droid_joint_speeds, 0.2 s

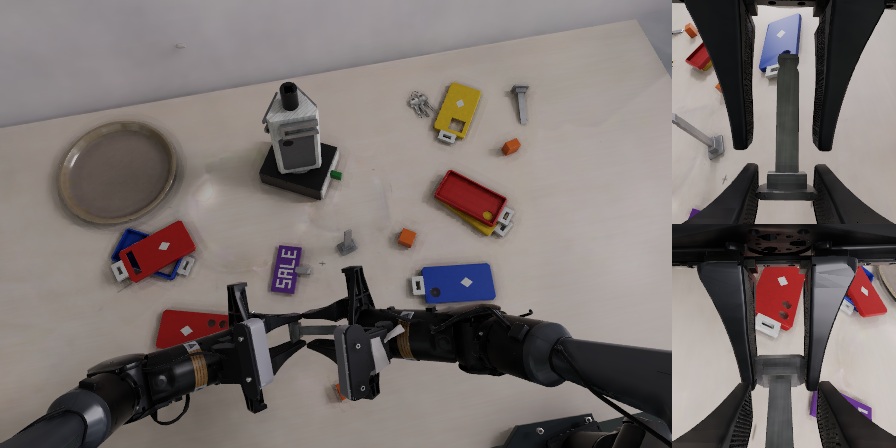R joints 34 97 -34 -49 -29 -1, 236 14 114, 31 77 -56, 90 -6 43, 34. L joints -21 104 -30 72 -51 4, 243 45 98, 20 -84 -51, -90 5 -43, 29. Camera 116 11 764, 37 -8 -92, -21 -98 0

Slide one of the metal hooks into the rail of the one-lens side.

[-0.01, -0.01, 0.01, -0.01, 0.00, 0.00, 0.66, 0.00, 0.00, 0.00, 0.00, 0.00, 0.00, 1.00]
